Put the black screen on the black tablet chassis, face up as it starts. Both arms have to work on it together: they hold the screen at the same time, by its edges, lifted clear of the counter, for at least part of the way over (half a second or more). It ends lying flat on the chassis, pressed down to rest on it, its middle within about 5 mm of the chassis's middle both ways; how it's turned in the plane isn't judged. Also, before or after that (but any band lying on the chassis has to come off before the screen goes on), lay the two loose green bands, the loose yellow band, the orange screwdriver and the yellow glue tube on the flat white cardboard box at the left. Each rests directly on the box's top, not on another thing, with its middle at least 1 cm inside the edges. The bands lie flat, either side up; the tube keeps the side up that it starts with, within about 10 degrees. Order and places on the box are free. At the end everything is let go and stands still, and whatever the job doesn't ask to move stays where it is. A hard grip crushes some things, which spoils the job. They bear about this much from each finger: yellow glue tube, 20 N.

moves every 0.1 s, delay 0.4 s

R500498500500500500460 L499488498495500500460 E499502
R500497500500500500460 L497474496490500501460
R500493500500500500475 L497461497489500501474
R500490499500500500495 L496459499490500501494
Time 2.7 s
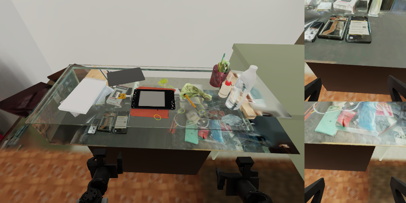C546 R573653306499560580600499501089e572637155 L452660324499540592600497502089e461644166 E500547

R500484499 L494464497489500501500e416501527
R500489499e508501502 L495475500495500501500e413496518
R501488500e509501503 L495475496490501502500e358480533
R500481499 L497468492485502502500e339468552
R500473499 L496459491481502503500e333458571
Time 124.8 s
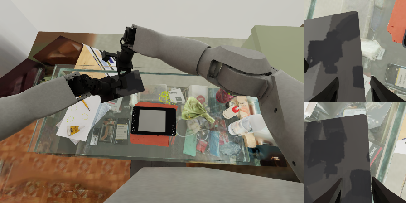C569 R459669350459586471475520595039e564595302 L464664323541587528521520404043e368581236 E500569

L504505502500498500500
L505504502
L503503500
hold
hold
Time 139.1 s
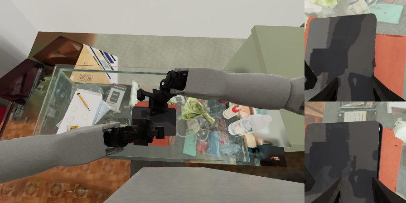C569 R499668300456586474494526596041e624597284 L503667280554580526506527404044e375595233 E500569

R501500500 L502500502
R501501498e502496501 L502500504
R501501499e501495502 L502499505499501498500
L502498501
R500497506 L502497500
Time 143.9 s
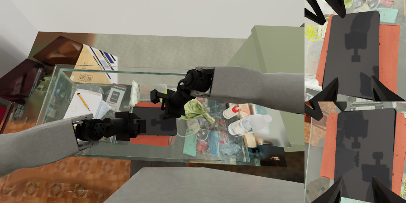C569 R514653292456586476495525597041e640586278 L489652282558577524506526404044e364576225 E500569

R502497500 L498498499
R500498500 L500498499
R499498499 L500498499
L500498499
L501498499
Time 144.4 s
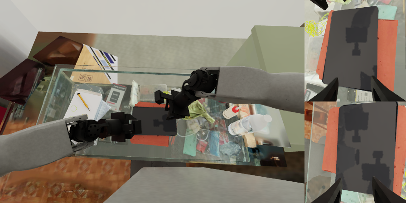C569 R517652292456587476495524597041e643584277 L486652281558578524506526404044e362573223 E500569

L501498499
hold
hold
hold
hold
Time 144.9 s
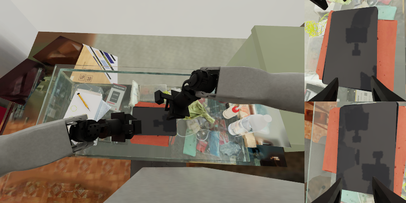C569 R517652292456587476495525597041e643584277 L486651281558578524506525403044e362573223 E500569

hold
hold
hold
hold
hold
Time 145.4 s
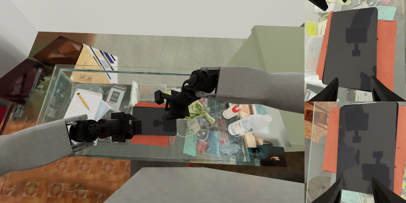C569 R517652292456587476495525597041e643584277 L486651281558578524506525403044e362573223 E500569

hold
hold
hold
hold
hold
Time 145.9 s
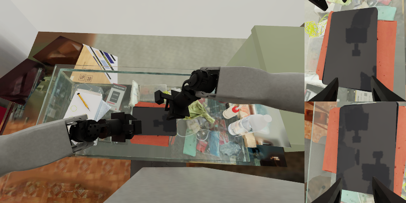C569 R517652292456587476495525597041e643584277 L486651281558578524506525403044e362573223 E500569

done
